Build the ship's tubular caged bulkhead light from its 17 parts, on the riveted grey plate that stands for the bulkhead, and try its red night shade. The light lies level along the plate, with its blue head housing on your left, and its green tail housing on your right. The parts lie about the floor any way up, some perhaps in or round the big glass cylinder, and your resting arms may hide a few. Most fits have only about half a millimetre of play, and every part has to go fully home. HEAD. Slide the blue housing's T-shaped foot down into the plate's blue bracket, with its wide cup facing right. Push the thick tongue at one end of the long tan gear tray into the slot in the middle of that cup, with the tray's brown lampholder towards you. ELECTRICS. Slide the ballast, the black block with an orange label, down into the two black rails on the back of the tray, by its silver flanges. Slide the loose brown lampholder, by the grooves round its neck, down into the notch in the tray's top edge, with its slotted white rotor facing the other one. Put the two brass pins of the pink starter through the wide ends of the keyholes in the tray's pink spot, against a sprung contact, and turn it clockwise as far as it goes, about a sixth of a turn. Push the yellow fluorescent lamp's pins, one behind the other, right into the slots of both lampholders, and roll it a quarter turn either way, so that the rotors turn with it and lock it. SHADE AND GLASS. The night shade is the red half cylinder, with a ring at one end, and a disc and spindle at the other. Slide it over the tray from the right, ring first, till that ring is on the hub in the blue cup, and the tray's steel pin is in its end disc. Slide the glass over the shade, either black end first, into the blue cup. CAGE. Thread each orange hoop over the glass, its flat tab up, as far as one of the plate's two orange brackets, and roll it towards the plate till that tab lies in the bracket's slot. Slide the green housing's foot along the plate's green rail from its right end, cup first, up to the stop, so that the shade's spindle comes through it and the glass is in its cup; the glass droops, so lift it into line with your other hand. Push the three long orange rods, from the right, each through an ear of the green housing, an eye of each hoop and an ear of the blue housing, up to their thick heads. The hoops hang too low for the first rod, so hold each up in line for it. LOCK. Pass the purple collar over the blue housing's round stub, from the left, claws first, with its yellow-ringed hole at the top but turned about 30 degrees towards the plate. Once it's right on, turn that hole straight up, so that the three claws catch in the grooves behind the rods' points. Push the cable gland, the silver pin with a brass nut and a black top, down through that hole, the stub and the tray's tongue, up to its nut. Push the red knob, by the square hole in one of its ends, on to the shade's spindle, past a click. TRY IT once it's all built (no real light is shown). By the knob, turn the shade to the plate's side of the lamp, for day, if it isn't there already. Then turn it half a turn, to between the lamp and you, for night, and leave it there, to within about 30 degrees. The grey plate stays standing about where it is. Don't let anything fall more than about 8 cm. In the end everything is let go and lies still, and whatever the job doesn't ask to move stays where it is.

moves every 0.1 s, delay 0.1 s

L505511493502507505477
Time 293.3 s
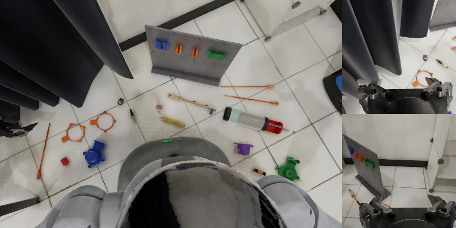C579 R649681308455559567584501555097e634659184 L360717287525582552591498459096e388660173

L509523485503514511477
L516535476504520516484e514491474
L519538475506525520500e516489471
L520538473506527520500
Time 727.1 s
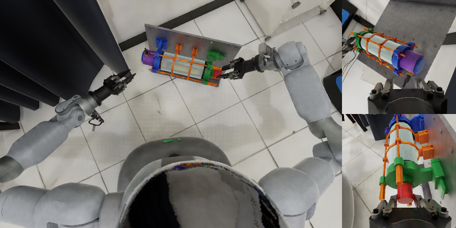C579 R555736343426567496523530593034e630676256 L460722340574517565437551559042e373656225

R497499500487500505490e496488526
R497499499493499503490
R497500499
R497499499
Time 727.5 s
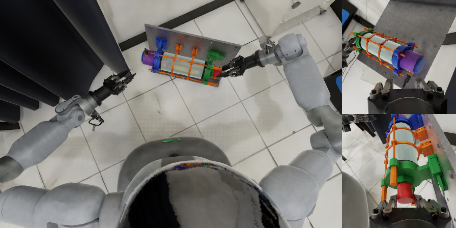C579 R555736343424564489521541589034e628674263 L460722340574517565437551559042e373656225

R497499500
R497499500
R497498499
R497498499
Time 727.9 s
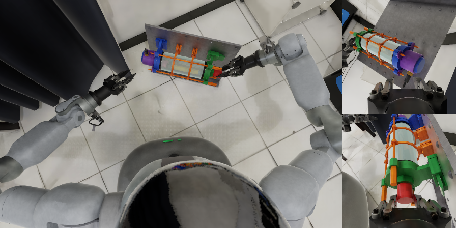C579 R555736343424564488521541589034e628674263 L460722340574517565437551559042e373656225

R497499499
R497499500
R497499500
R497499499
R497499499
R497499500
R499499500
R500499499
R500499499499500500522
R500499499499500500522e504493502
R500499500500500500519e504493501
R506503499500501498506
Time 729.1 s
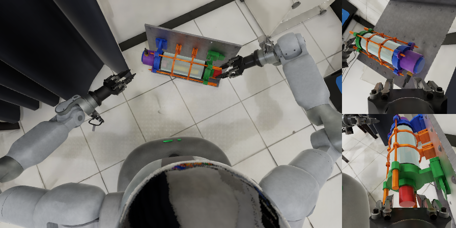C579 R553736343423562488520542589051e628673264 L460722340574517565437551559042e373656225

R505502500
R505502499
R504501500
R504501501504500499500
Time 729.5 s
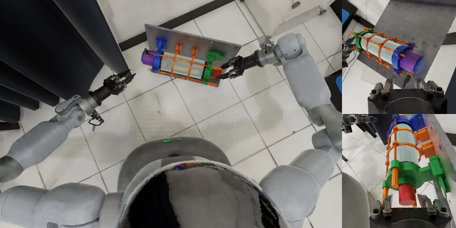C579 R554736343423563488521542588054e629673263 L460722340574517565437551559042e373656225

R503501501507500498500
R501500500511500497500
R500498500515500496500e517486479
R500497499519500495500e521482473
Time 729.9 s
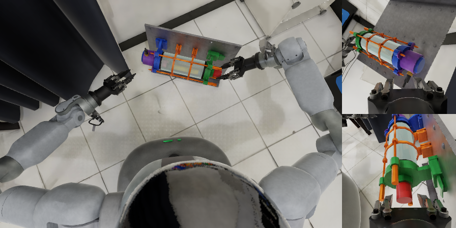C579 R555737344425567497523529593054e632671258 L460722340574517565437551559042e373656225

R501500496522499493500
R499500495525499492500
R499496497528499492500
R499496496528499492500
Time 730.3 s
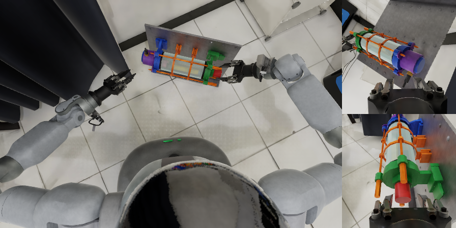C579 R555737344432569522524492597054e640665246 L460722340574517565437551559042e373656225

R499497496528499491500
R498497495528499492500
R497498494528499492500
R497502493527499492500
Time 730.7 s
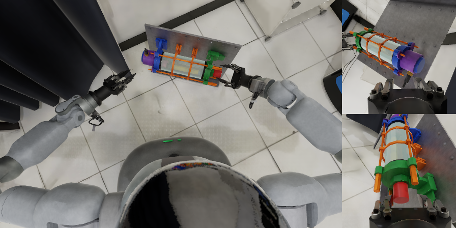C579 R556736344439560552521449583054e645657235 L460722340574517565437551559042e373656225

R496502493526499493500e498508485
R497503494524499494500e495515486
R496500498523500495500
R498501499519501495500
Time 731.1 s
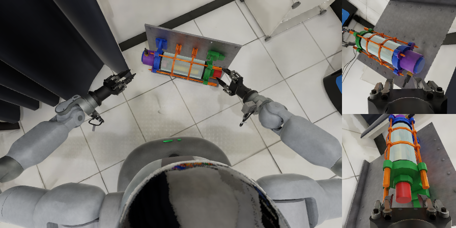C579 R555736343443540572513418556054e645659230 L460722340574517565437551559042e373656225

R498505497515501496500
R498504498507500499500
R499505498
hold
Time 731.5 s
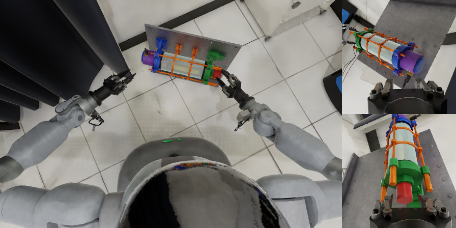C579 R555737342445529578509409540054e643664228 L460722340574517565437551559042e373656225

hold
hold
R499499500500500500460
R499499500500500500460
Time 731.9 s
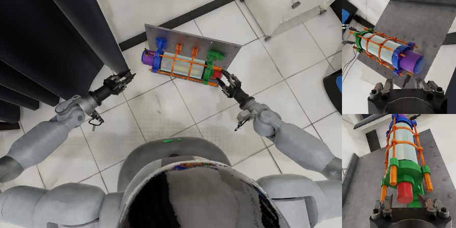C579 R555737342445529578509409541043e643664228 L460722340574517565437551559042e373656225

R499500500500500500460
R500499500500500500467
R500499500500500500467
R500499500501500500467
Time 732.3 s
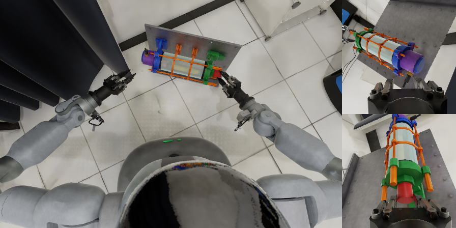C579 R555737342445529578510409541034e643664228 L460722340574517565437551559042e373656225

R498499500
R497499500
R497499500497500501490
R496499500495500502490
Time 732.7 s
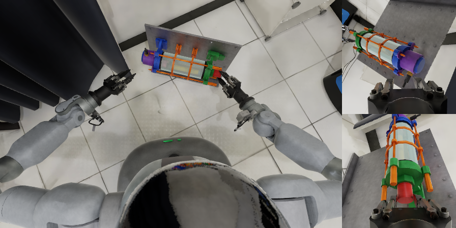C579 R555737342445530578510409541034e643664228 L460722340574517565437551559042e373656225

R496498499492499502490
R496498499489499503490
R496498499486499504490
R496498499485499505490
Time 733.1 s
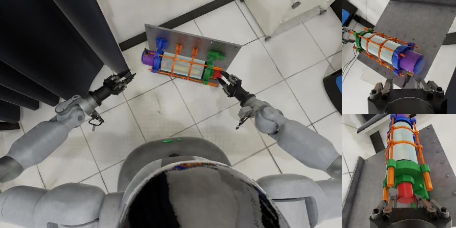C579 R555737342445539574513416554034e644661229 L460722340574517565437551559042e373656225

R496498499483499506490
R496498499481499506490
R496498499480499506490
R496498499481499506490
